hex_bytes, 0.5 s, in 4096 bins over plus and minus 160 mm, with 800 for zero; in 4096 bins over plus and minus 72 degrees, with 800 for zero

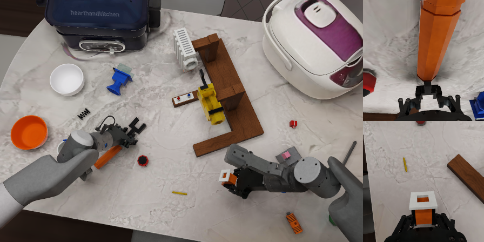R 137 824 90, -57 82 6, 31 15 94, 22. L -175 920 254, 32 87 38, -77 0 63, 27. Camera 949, 0 95 31, 100 0 0

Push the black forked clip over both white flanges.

800800800800800800FFF81A7F98937FB801803CB7
